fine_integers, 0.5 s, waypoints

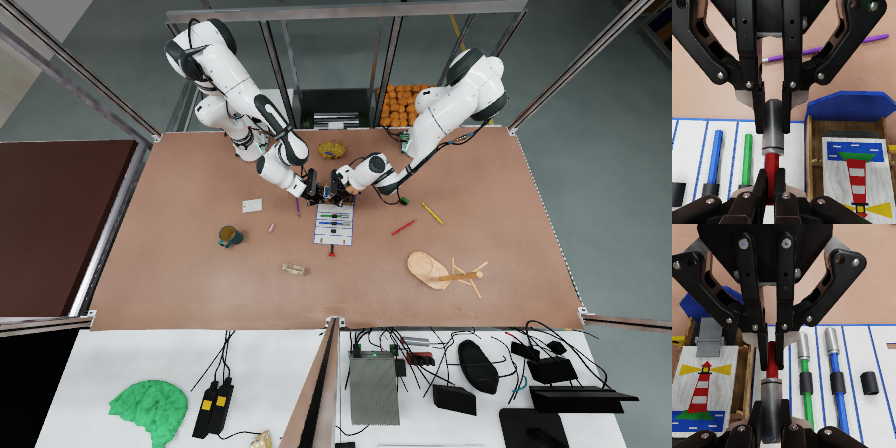R 403 -55 130, 3 61 -79, 100 -5 0, 17. L 406 1 127, -3 -50 -86, -100 5 0, 10. Camera 859 38 1039, -33 -2 -94, 0 100 -2
40337,-5468,12987,-18958,-17973,-6488,1704,40604,60,12734,18690,-19668,4983,967

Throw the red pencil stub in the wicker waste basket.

40296,-5212,13033,-18928,-17987,-6495,0,40814,6200,12900,18742,-19721,4961,0
